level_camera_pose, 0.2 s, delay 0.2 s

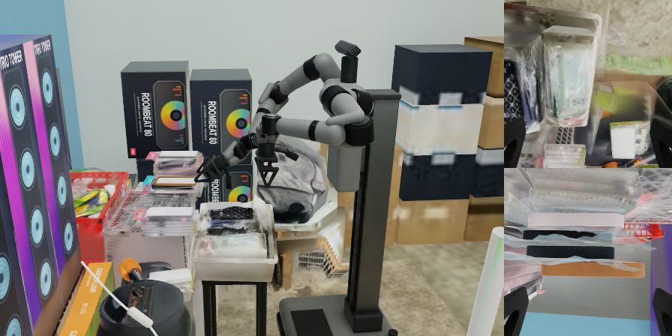R -214 713 1864, -87 50 1, 0 1 -100, 89. L 47 634 1621, -3 100 -3, 12 -2 -99, 89. Camera 833, 0 34 94, 100 0 0
R447678716413550501500501400089 L512659655497600497512498401089

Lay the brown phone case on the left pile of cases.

R445681716414550500500501400089
